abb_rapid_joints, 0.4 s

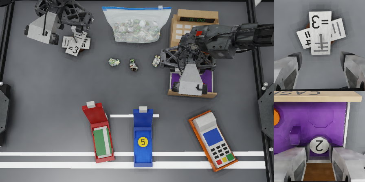R joints -25 14 29 -1 49 -109, 137 -151 37, 0 0 -100, 7 100 0, 26. L joints 42 11 18 -1 61 152, 247 189 97, -1 1 -100, 35 94 1, 54. Camera -158 -16 826, 28 1 -96, 0 -100 -1
T_ROB_R: MoveAbsJ [-24.9,14.2,28.7,-0.9,49.1,-109.2], vmax, fine, tool0;
T_ROB_R: g_MoveTo 25.8;
T_ROB_L: MoveAbsJ [42.0,11.3,18.3,-0.5,61.3,152.3], vmax, fine, tool0;
T_ROB_L: g_MoveTo 53.5;

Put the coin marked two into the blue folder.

T_ROB_R: g_MoveTo 0.0;
T_ROB_L: MoveAbsJ [42.5,10.6,18.2,-0.7,61.5,152.7], vmax, fine, tool0;
T_ROB_L: g_MoveTo 54.3;
